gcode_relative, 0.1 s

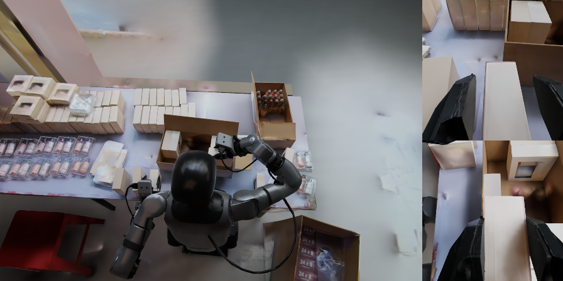R 229 -37 197, 4 76 -64, 100 -6 -1, 33. L 135 215 107, 95 6 -30, 7 -100 1, 50. Camera -167 -37 1058, 46 2 -89, 7 -100 1

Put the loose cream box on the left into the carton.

T1 G91 G1 X0.1 Y-0.3 Z-7.4 A0.0 B0.0 C0.0 S0.0
T2 G91 G1 X0.2 Y-0.6 Z-2.8 A0.0 B0.6 C0.0 S50.0
